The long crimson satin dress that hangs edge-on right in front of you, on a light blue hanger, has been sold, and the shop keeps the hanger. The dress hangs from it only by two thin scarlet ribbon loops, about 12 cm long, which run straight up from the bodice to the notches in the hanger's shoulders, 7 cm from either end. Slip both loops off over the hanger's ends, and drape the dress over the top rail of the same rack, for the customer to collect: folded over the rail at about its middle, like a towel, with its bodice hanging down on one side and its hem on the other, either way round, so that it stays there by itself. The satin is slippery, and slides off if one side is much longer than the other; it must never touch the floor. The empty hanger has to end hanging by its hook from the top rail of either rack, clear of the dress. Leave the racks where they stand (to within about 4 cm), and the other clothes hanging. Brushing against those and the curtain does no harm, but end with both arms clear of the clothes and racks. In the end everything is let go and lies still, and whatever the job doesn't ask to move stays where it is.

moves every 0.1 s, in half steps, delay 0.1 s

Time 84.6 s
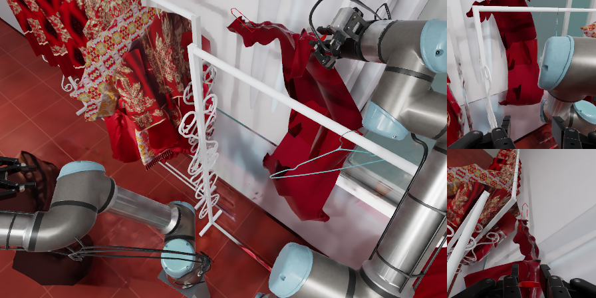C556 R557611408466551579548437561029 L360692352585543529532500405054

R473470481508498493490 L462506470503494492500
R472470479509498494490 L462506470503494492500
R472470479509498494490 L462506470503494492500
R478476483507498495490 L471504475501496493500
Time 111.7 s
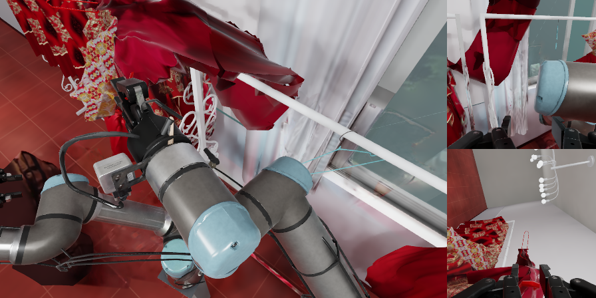C556 R456588339443507582509402515030 L352693346587538533535500406054

R496502495
R496502495
R496502495
R494504496502500499490
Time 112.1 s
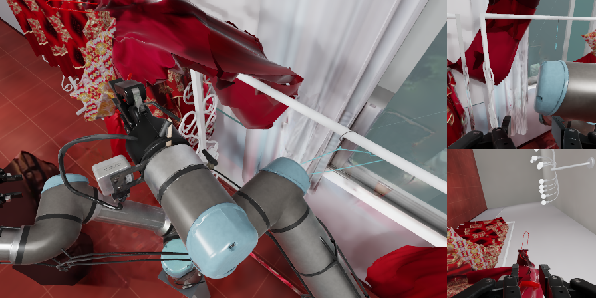C556 R456588339443507582509402515030 L352693346587538533535500406054

R494504496
R494504496
R495504498504500499490
R495504498
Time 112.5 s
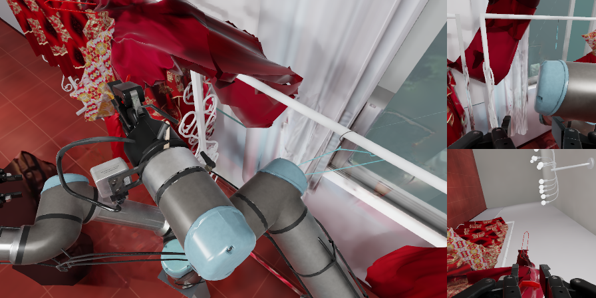C556 R455588339443507582509401514030 L352693346587538533535500406054

R495506498
R495506498
R495506498
R497506497
